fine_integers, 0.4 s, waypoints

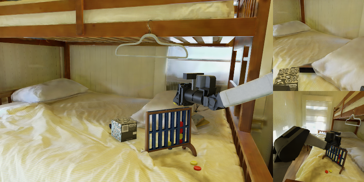R 596 -164 269, 93 -36 -4, -36 -93 1, 28. Camera 106 600 482, 70 -69 -19, -70 -72 3
59595,-16448,26894,20585,-3737,19731,2782

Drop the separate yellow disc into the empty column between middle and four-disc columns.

60231,-16808,23533,21023,-3685,19402,2130
